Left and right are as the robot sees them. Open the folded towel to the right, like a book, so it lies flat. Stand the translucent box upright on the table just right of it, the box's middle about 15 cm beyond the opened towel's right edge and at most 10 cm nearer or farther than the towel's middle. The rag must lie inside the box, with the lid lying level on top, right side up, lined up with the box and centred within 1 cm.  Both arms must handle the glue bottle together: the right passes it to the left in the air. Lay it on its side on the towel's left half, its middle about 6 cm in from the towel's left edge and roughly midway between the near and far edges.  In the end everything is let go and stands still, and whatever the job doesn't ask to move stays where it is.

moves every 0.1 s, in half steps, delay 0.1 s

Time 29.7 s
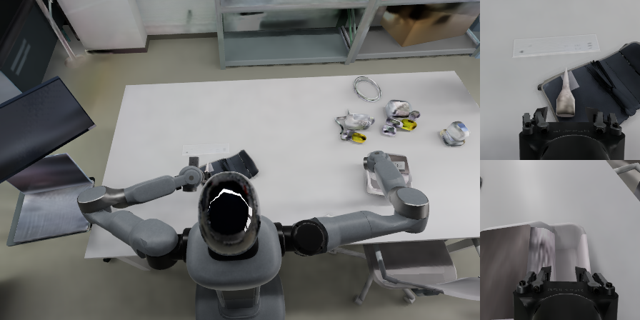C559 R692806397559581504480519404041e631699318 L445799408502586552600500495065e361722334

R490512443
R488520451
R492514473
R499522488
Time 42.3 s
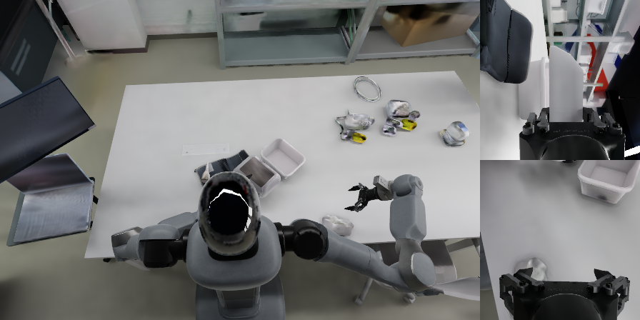C559 R621797369451585516538504592102e627720275 L509795403571501570501400500050e378764308

R541514435500492496500 L502494498
R539514435500492498500 L502494498
R525510460 L500496500
R522508466502498498500e501464486
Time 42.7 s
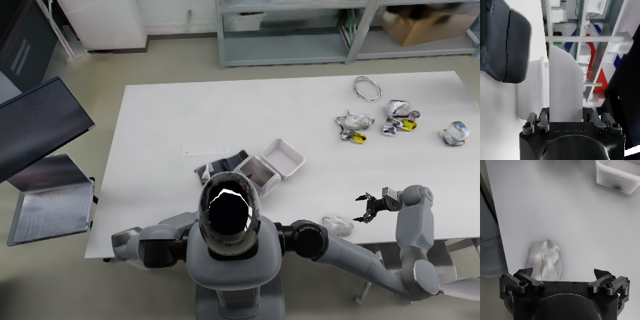C559 R628800358451586514533503594102e625716270 L509795403571500570501400499050e378764308

R521506462502496498500e503454488
R525510454498496498500
R516506477
R513504481502498500500e502470498
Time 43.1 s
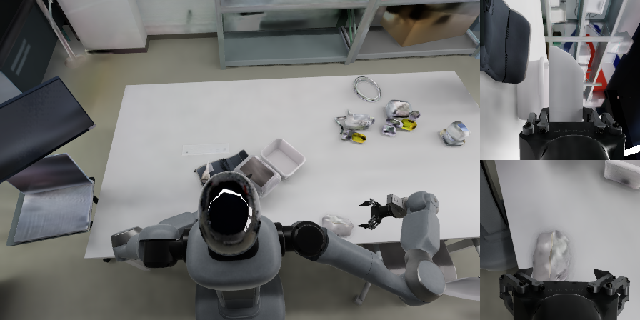C559 R632801351452587513531502595102e626711268 L509794403571500570501400499050e378764308

R511502479e504462500
R514504475498498498500
R511504483
R509502487500496498500
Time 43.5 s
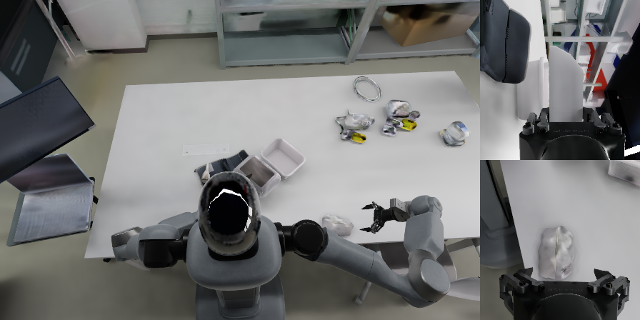C559 R634802347452587513529502596102e626706267 L509794403571500570501400499050e378764308

R509502485e502474504
R509502485e502472502
R509504483
R505500492
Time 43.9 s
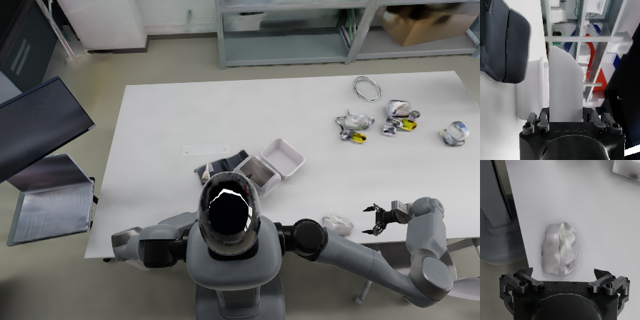C559 R636803345453587512528502596102e626704268 L509794403571500570501400499050e378764308

hold
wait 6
R480518503502498500500
R458534507
R442544504
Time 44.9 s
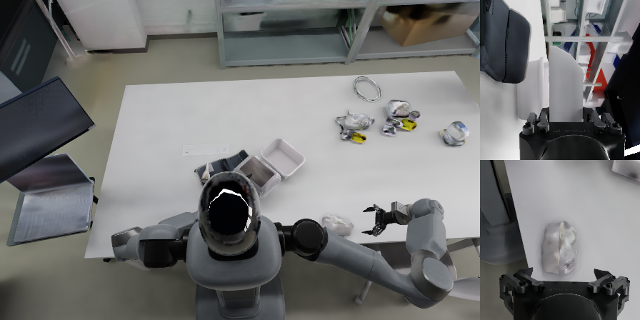C559 R634804345453587513528500596102e626703267 L509794403571500570501400499050e378764308

R442544506
R448544506
R452544508498496502500
R460542507
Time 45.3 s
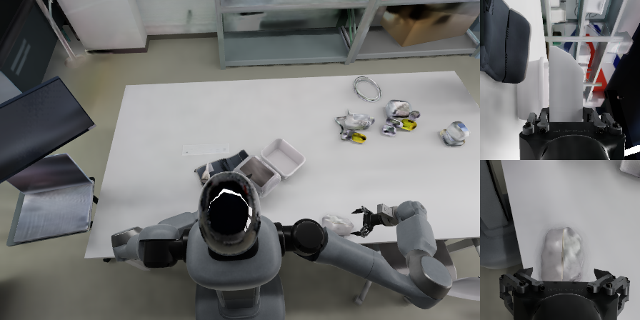C559 R625813346453587513527500596102e626704268 L509794403571500570501400499050e378764308

R468540506e505514514
R474536506e503514510
R477528508
R482524505
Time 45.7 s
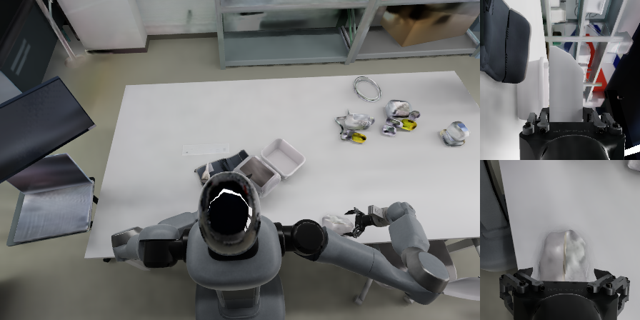C559 R619821347452587512527501596102e627705271 L509794403571500570501400499050e378764308

R488514503
R492512503
R492512505
R490514503
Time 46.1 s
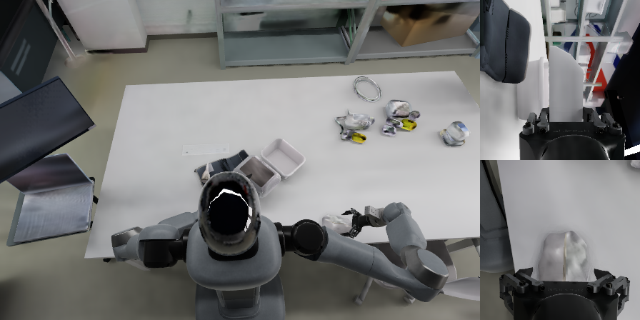C559 R617824348452587512526501596102e628705272 L509794403571500570501400499050e378764308

R490514503
R490516503
R492514503
R494508502500498498460
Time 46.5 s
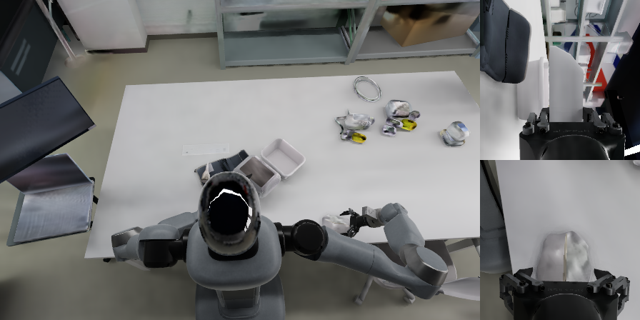C559 R615826348452587512526501596102e628705274 L509794403571500570501400499050e378764308

R498502502500500498460
R498500502500500500460
R498500502500500500460
R498500500500500500460
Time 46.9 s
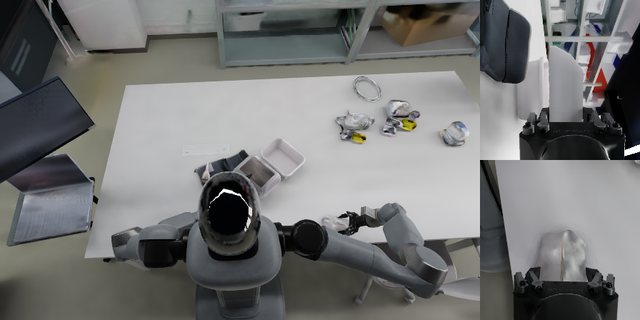C559 R615827348452587512526501596074e628705274 L509794403571500570501400499050e378764308

R498500500500500500460
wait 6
R501472510
R501444518
R500434528502502500490
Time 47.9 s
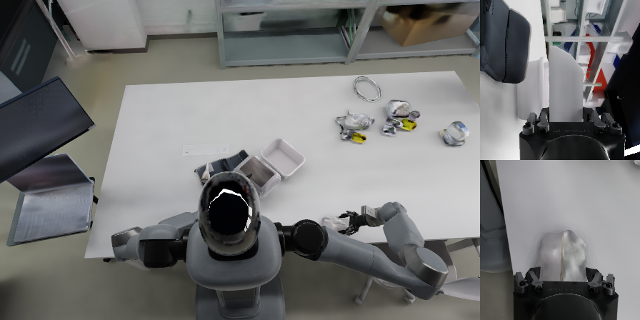C559 R615824349452587511526502596074e628706273 L509794403571500570501400499050e378764308

R499446540502506500490
R500454554502506500490
R501454562502506500490
R501452566
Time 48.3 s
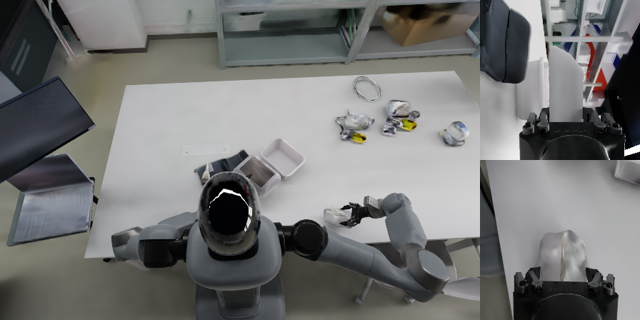C559 R615813357453587514530501595074e628706272 L509794403571500570501400499050e378764308

R501454564502506500490
R501456566500506500490
R495458567500506500490
R491460571502506500490
